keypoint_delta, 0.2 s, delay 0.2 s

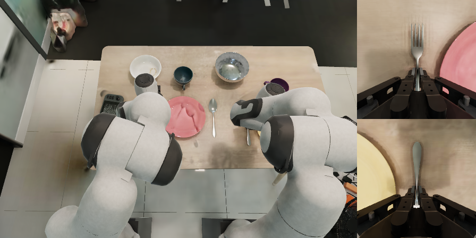R 361 1068 407, 0 100 -5, -100 0 1, 5. L -108 1069 461, 0 100 1, 100 0 -1, 6. Camera 1094, 2 92 38, 100 -2 0

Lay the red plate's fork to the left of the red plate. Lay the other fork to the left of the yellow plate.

R500501500520500500480500500 L500500500518499500480499501
